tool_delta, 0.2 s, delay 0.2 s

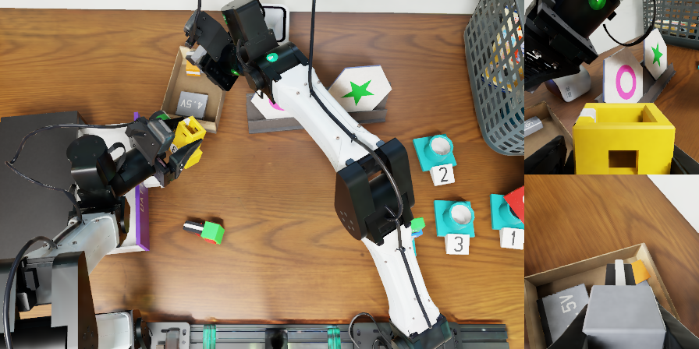R -99 744 500, -62 64 45, 50 -11 86, 33. L -123 728 330, 74 17 65, 65 6 -76, 52. Camera 900, 2 94 33, 100 -2 0

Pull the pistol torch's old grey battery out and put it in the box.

R474496560504501489467 L501500500500500500460
